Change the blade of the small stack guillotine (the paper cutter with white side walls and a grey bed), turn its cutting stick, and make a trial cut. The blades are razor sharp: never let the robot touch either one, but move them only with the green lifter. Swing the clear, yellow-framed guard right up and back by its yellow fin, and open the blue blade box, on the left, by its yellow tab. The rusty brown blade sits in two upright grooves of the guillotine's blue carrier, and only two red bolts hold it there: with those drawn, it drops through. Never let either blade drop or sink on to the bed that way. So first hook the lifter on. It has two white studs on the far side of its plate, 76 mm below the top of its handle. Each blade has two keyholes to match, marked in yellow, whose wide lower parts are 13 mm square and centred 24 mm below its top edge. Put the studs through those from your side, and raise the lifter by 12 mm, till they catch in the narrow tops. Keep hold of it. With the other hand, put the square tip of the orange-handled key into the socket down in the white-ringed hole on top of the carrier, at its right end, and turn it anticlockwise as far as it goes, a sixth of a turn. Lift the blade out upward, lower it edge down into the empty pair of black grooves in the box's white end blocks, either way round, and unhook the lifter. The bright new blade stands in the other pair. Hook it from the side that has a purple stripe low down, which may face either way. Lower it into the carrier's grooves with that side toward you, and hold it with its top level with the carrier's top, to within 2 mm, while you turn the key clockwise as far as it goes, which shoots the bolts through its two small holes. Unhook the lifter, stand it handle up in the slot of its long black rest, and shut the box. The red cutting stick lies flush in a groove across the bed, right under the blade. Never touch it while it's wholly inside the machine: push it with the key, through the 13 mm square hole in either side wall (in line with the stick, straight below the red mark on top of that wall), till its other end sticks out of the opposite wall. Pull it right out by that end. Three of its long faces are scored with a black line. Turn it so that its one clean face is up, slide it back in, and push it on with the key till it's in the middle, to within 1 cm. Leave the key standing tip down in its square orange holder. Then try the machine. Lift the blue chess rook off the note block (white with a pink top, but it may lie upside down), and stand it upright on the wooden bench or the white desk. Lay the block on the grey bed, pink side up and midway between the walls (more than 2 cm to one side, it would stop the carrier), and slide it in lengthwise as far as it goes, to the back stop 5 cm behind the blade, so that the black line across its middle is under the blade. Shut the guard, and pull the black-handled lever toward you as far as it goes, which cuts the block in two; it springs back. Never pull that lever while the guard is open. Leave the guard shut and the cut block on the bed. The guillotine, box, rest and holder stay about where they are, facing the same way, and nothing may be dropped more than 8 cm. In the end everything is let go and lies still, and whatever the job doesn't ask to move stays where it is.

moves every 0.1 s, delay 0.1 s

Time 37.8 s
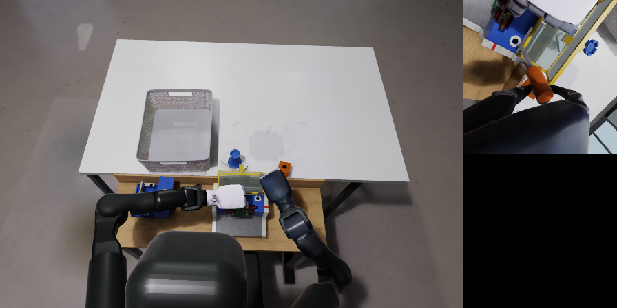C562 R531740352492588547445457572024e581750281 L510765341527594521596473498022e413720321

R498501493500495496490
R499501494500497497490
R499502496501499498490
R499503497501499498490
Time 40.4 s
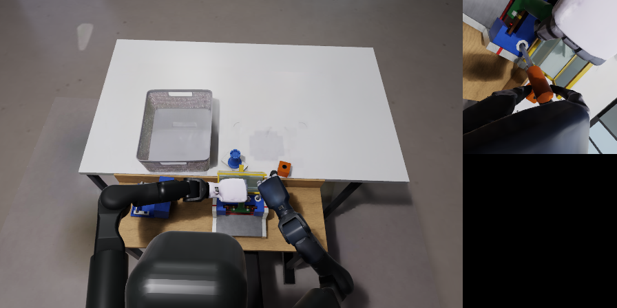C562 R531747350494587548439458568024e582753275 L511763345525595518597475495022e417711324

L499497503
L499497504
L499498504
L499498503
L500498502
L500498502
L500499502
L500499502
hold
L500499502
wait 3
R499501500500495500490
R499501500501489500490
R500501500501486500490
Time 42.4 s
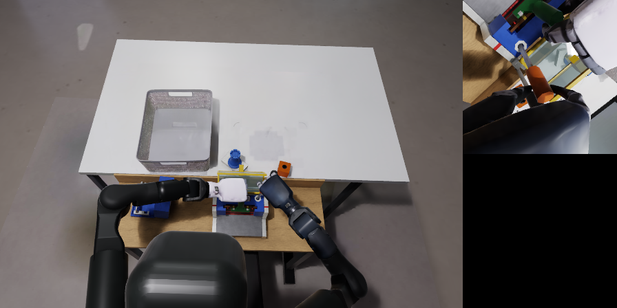C562 R530747351482586548425457549024e591746274 L511762345525595518597476495022e417711324

R502501500502485499490e526467504
R504500499502486497490
R503500498502487496490
R502500498502489496490
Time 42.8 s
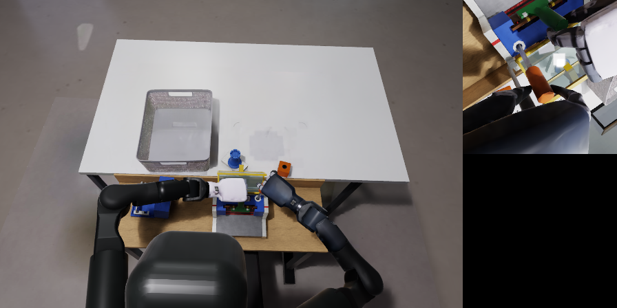C562 R529747351472584546416455532024e598737275 L511762345525595518597476495022e417711324

R501500498502490497490e514473508
R500500498502490497490e514470509
R503499499502490495490
R501500498502490495490
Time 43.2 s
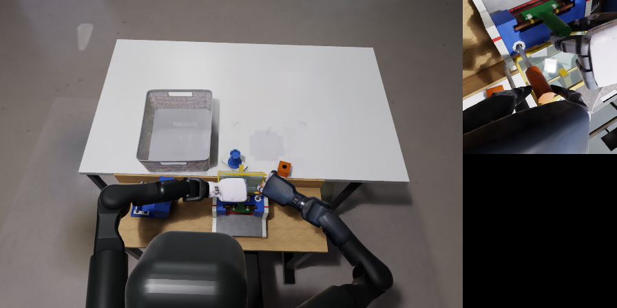C562 R529747351468584544412456518025e601730277 L511762345525595518597476495022e417711324

R500500498503490496490
R501499498503490496490
R501499499503491496490
R501499499503491495490
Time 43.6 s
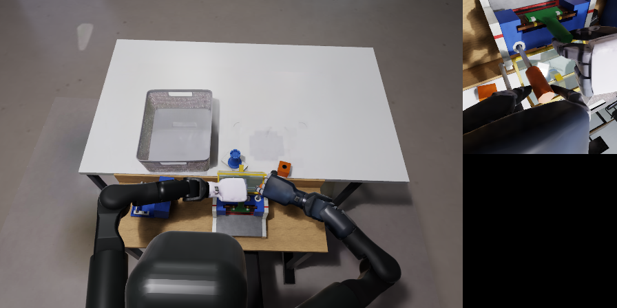C562 R528746350464583542409458505025e604721281 L511762345525595518597476495022e417711324

R500499499502490495490e502468514
R501498499502490496490e501468515
R501498499503490495490
R500498499503490495490
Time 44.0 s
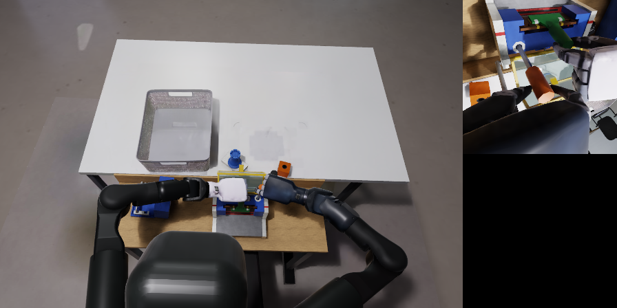C562 R527746349461583539408461493025e604711286 L511762345525595518597476495022e417711324

R500499499503490495490
R500499499503490495490
R499499499503489495490
R499498499503489495490
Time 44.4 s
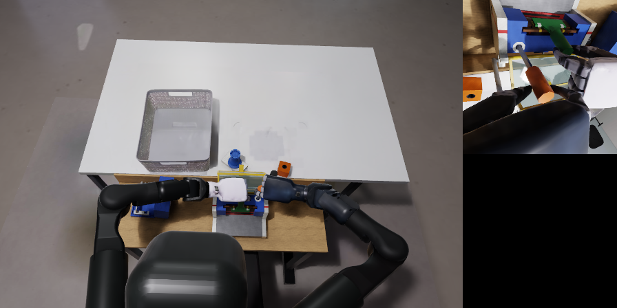C562 R527746349459584536409464479025e602703291 L511762345525595518597476495022e417711324

R499498500503488495490
R499498501502488496490
R499498502502488496490
R501498503499494500490
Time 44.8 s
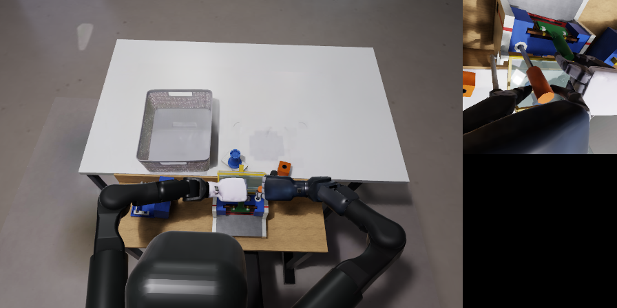C562 R527747348457585531412469464024e599696297 L511762345525595518597476495022e417711324

R502498505496499504490
R503499504496501505490
R504500504497502504490
R504500503496504505490e496492504
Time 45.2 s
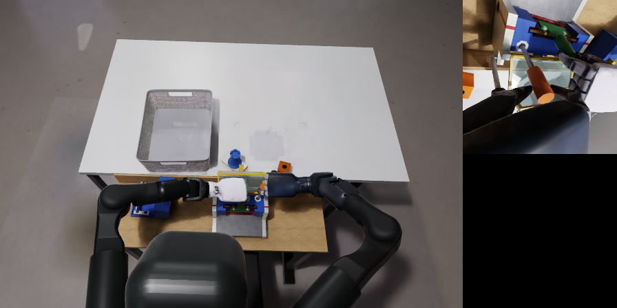C562 R529747350453584527414463466024e597694299 L511762345525595519597476495022e417711324

R505500503496505505490e496491504
R504498504497503503490
R501498501
hold
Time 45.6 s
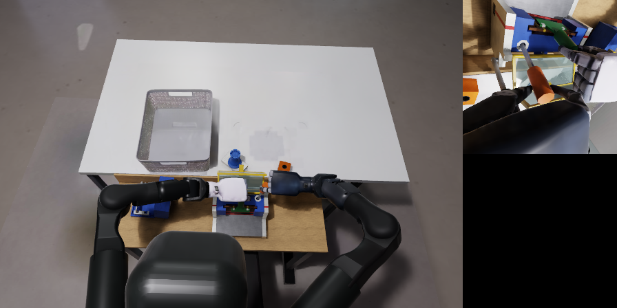C562 R531747352450582526414456473024e596693300 L511762345525595519597476495022e417711324

hold
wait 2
L500491499
L500482499
L500472499
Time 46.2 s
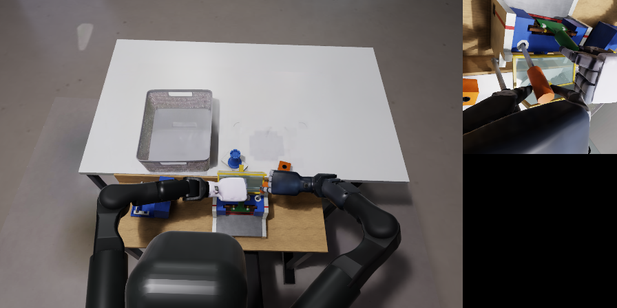C562 R531747352449582525414456474024e596693300 L511761345525595519597475496022e417709324

L500468498
L500464497
L499464495
L486475493499497502490
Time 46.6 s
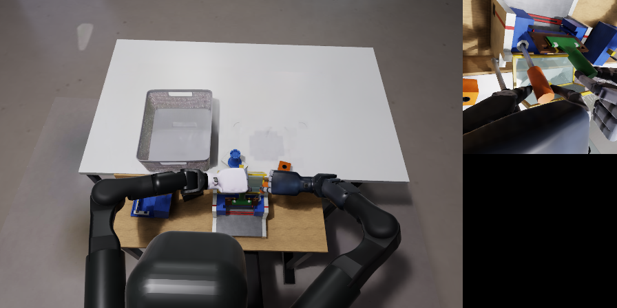C562 R531747352449582525414456473024e596693300 L511746348526594521596473498022e414701325

L472485493499492502490
L472496492498493502490
L469505492497492502490
L464509493497490502490
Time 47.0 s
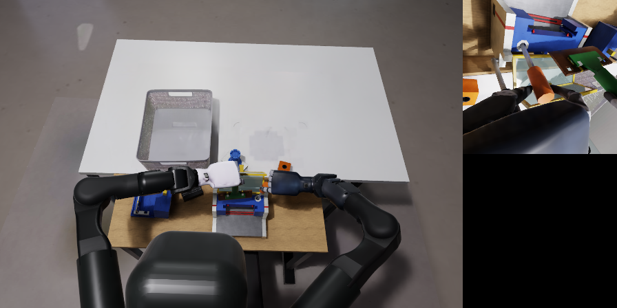C562 R531747352449582525414456473024e596693300 L503737350524594525596473509022e406695323

L463512490497490502490
L461511492497489503490
L461511491496488502490
L463511491497489502490
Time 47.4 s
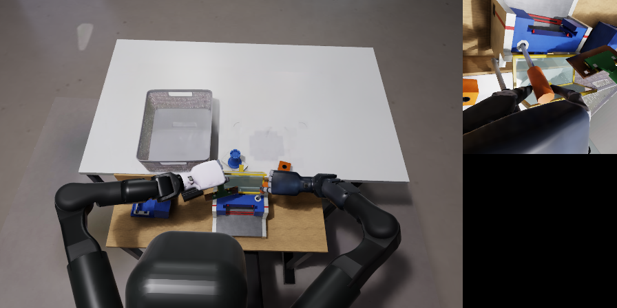C562 R531747352449582525414456473024e596693300 L490737350520594529592472526022e395695318

L463511492497489502490
L462511491496489502490e472517480
L464511492497489502490e474521479
L464512492497488501490
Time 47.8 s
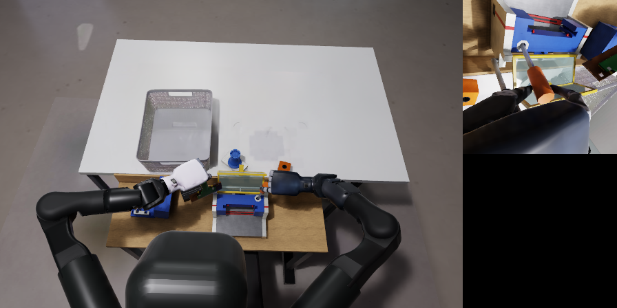C562 R531747352449582525414456473024e596693300 L476736352514594532586472543022e385697312

L464513491496488501490
L473512492496492502490
L473511494496491500490
L468513494497488501490
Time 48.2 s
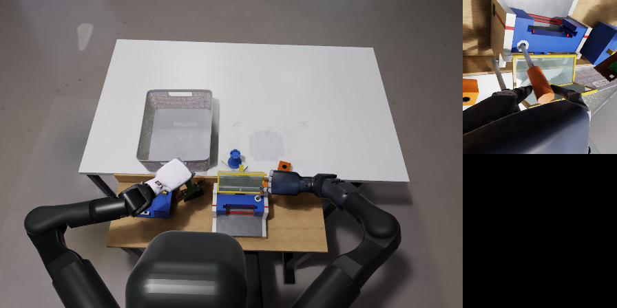C562 R531747352449582525414456473024e596693300 L463736352508594533578473557022e377705305

L470512493497489500490e490543476
L470515492495489499490
L468515493496488501490
L472512494497489501490e497533479
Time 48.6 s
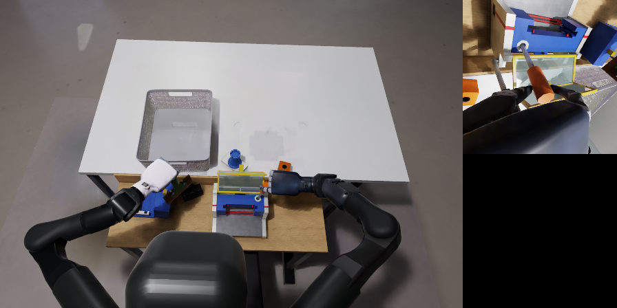C562 R531747352449582525414456473024e596693300 L450737354503594534566473571022e373717297

L472513494497488500490e501535480
L471515494497487500490
L479515494497491500490
L479517496497489501490
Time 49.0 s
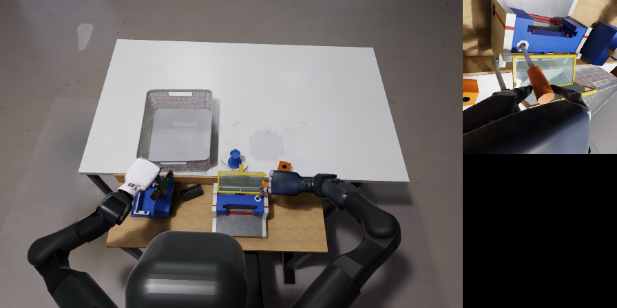C562 R531747352449582525414456473024e596693300 L436737355496594534550473582022e373728290

L473517499497484501490e514536488
L473519499497482499490
L476523499496483499490
L477527500496483500490
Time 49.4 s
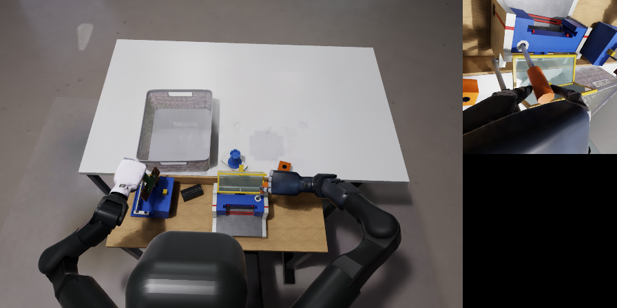C562 R531747352449582525414456473024e596693300 L423741358487594532526472593022e378739286

L477529501497482500490e524535489
L487535498497488499490e524536485
L497541495496495499490
L502543494496500500490
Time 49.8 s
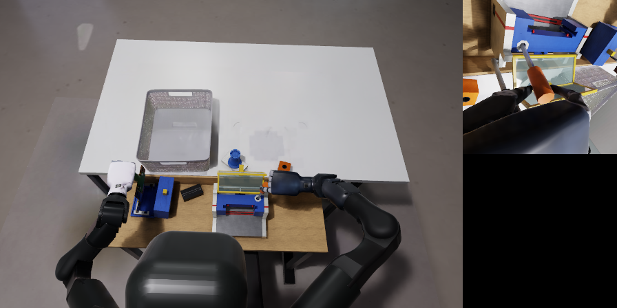C562 R531747352449582525414456473024e596693300 L415747360482594529507472596022e384748283

L504539493496501501490e521528479
L505532492496502502490e524527482
L508528493496502500490
L507524494497502500490
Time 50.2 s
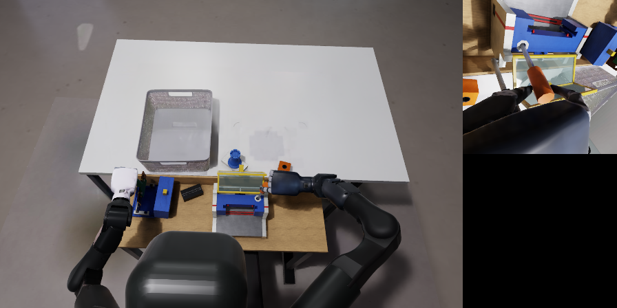C562 R531747352449582525414456473024e596693300 L414759360482595527505474596022e390757277

L505519494498502501490e518517488
L506517494498502501490e522518489
L509517494497502500490
L508513494497503501490
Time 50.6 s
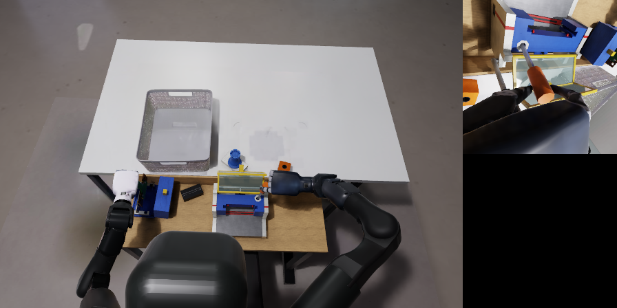C562 R531747352449582525414456473024e596693300 L414763360482595527505474596022e395762273

L506511495498503501490e514510492
L506512495499503501490e517512492
L507515495
L508513494497502501490
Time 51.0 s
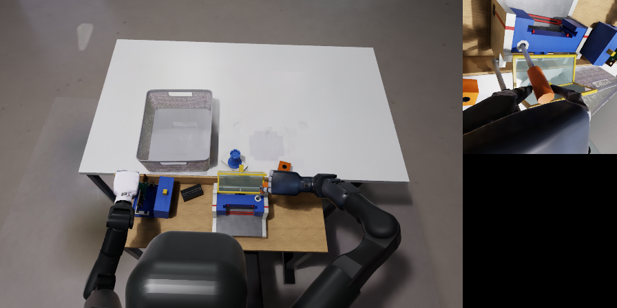C562 R531747352449582525414456473024e596693300 L414765360482594527506473596022e399764272

L506509494497502501490
L507505495498503501490
L507504496498503501490
L507504496499503502490
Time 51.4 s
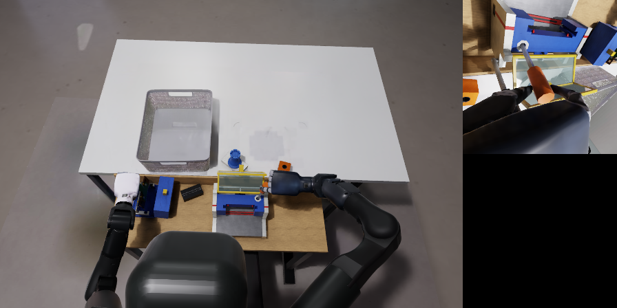C562 R531747352449582525414456473024e596693300 L413767360482595526505474597022e400765271

L507505496499503501490
L506504496
L504502497
L502501498
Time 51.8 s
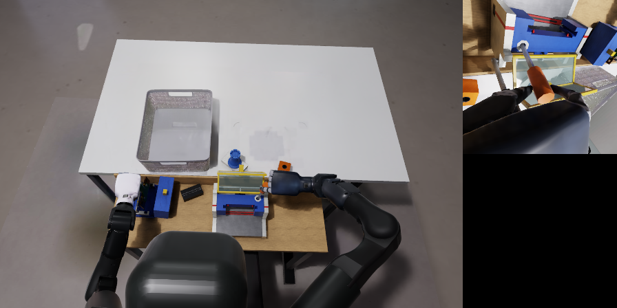C562 R531747352449582525414456473024e596693300 L414767359482595526506474596022e400765270

hold
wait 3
L500503500
L499506499
L500505500
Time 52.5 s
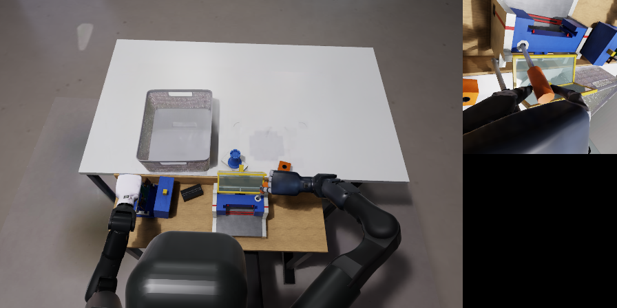C562 R531747352449582525414456473024e596693300 L415768359482595526507475596022e400766270

L500503500
L500504500
L500506500
L500506500
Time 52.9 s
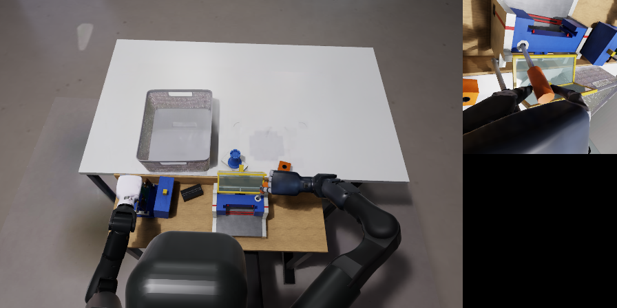C562 R531747352449582525414456473024e596693300 L415769359482595526507475596022e401766269

L500506500e508504496
L499507501e508505496
L499506500
L498503500
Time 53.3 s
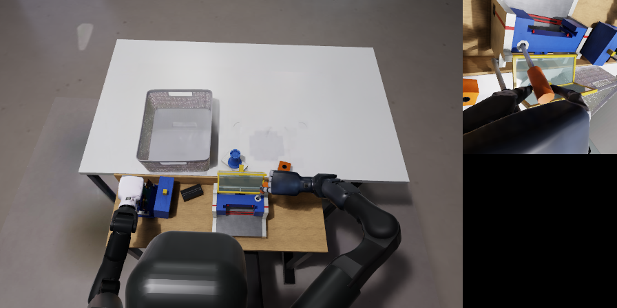C562 R531747352449582525414456473024e596693300 L416772358482595526508475596022e402767268

hold
hold
hold
hold
hold
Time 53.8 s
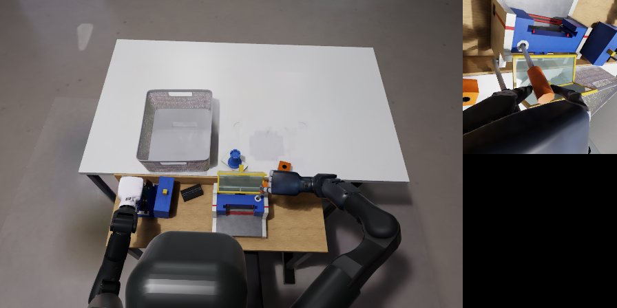C562 R531747352449582525414456473024e596693300 L415772358482595526508475597022e403767267

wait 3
L500497500
L500494500
L500491500
L501489501
L501489501
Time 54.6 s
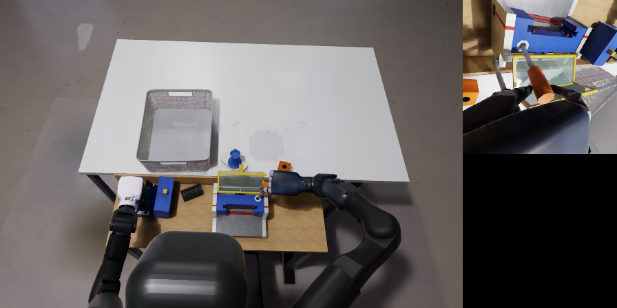C562 R531747352449582525414456473024e596693300 L415771358482595526507475597022e403767268

L500489501
L500493501
L500499501
hold
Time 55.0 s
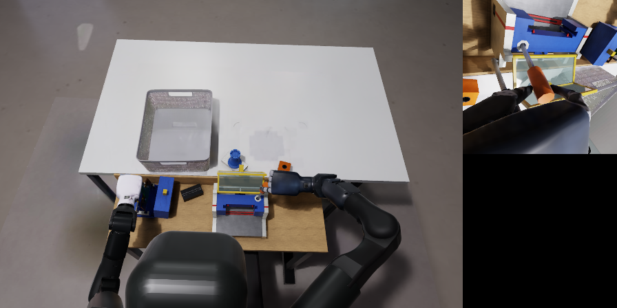C562 R531747352449582525414456473024e596693300 L415769358482595526507475597022e402767269

hold
hold
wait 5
L499500500
L497501500
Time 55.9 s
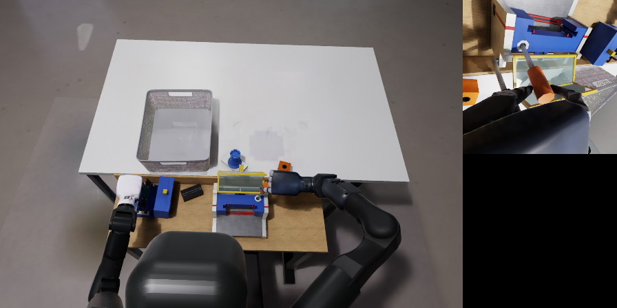C562 R531747352450582525414456474024e596693300 L415769358482595526507475597022e402767269

L497501500
L498501500
L499504500
L499506500
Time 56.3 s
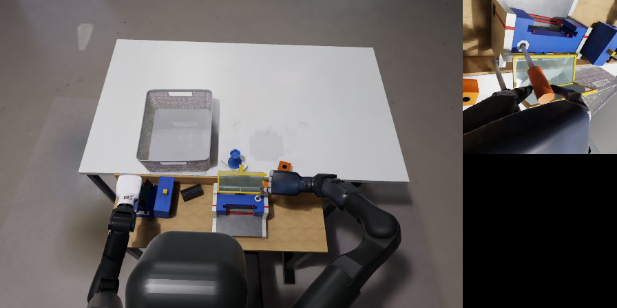C562 R531747352450583525414456474024e596693300 L415769359482595526508475597022e402767269

L499506500
L500507499
L500508499
L500506499
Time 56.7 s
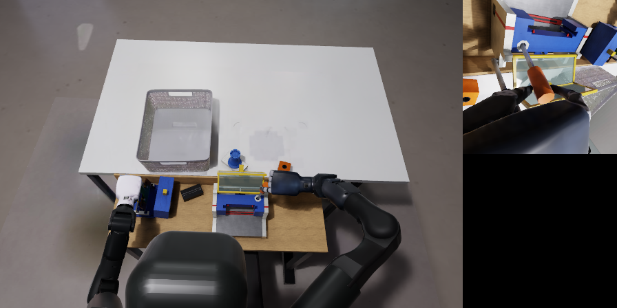C562 R531747352450583525414456474024e596693300 L414771359482595526508474596022e402767268

L500504500
hold
hold
hold
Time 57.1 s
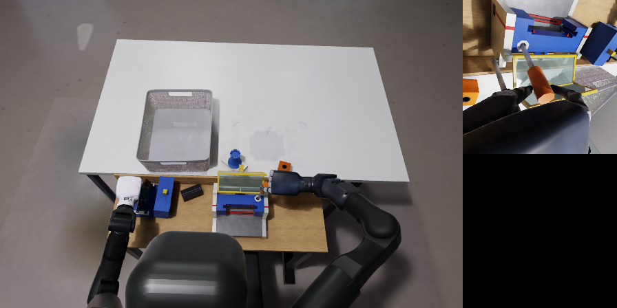C562 R531747352450583525414456474024e596693300 L414772359482595526507475597022e402767267

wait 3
L500497500
L500493500
L500490500
L500489501
L501489501
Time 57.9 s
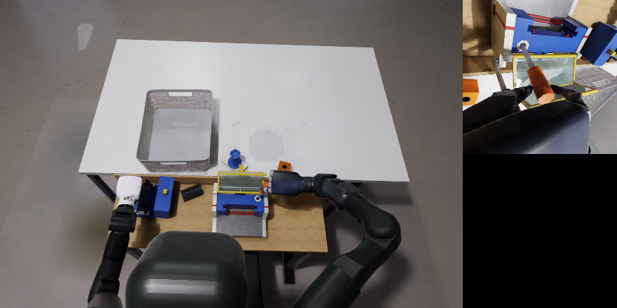C562 R531747352450583525414456474024e596693300 L414771358482595526507475597022e402767268

L500489501
L500493501
L500498501
hold
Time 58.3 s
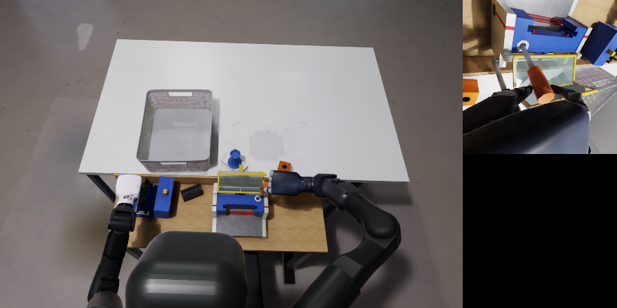C562 R531747352450583525414456474024e596693300 L414768359482595526507475597022e402766270

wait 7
L499501500
L499502499499500500490
L499502499
hold
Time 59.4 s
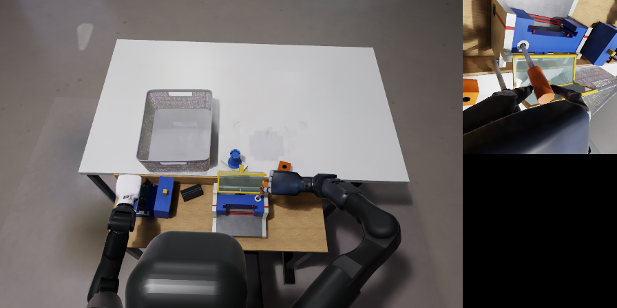C562 R531747352450583525414456474024e596693300 L414769359482595526508475597022e402766269

L500504500
L500507500
L500506499
L501507499
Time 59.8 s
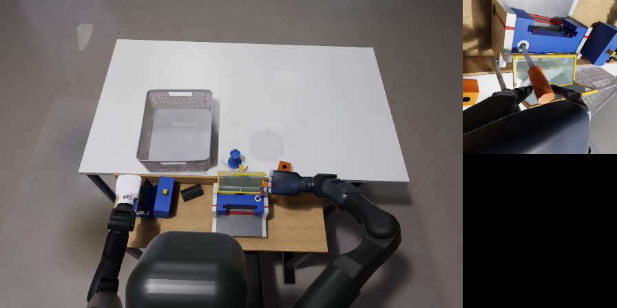C562 R531747352450583525414456474024e596693300 L414770359482595525507476597022e401766269

L501508500
L501507500
L501504500
hold
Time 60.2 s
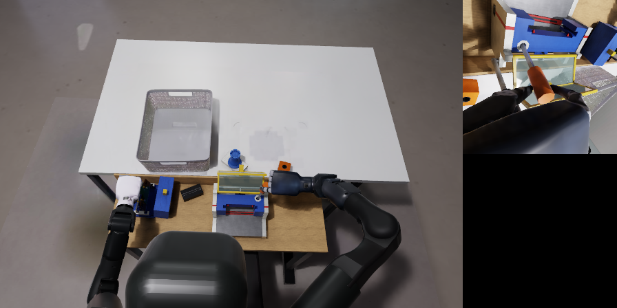C562 R531747352450583525414456474024e596693300 L413772358482595525507476597022e402767268

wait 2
L500497500
L500493500
L500490500
L501489501
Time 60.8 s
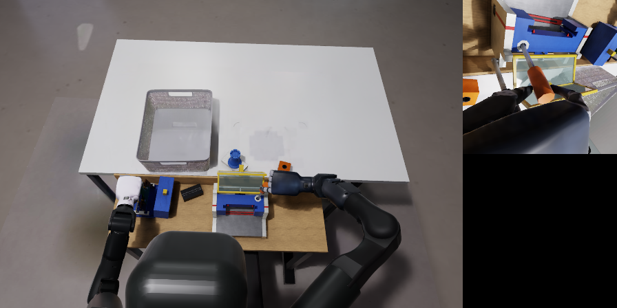C562 R531747352450583525414456474024e596693300 L414771358482595525507476597022e402767268

L501489501
L500489501
L500494501
L500499500
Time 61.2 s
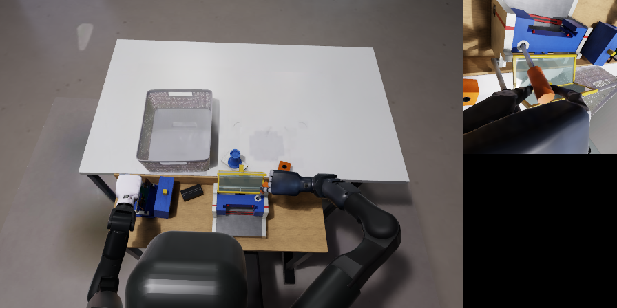C562 R531747352450583525414456474024e596693300 L414768358482595525507476597022e402766270

hold
hold
hold
hold
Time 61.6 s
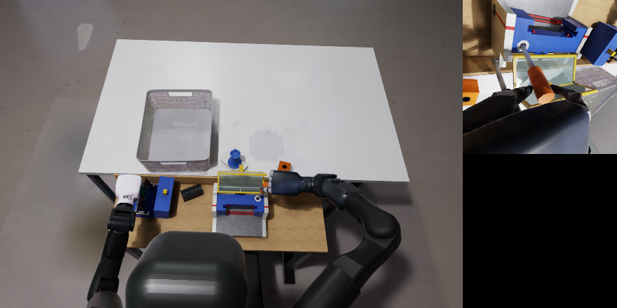C562 R531747352450583525414456474024e596693300 L414768358482595525507476597022e401766270

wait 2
L500502501
L501504501
L501503500
hold
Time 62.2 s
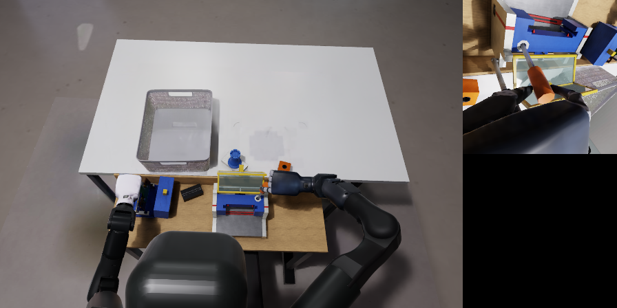C562 R531747352450583525414456474024e596693300 L414769359482595525507476597022e401766270

L500503500
L500506500
L500506500
L500507499
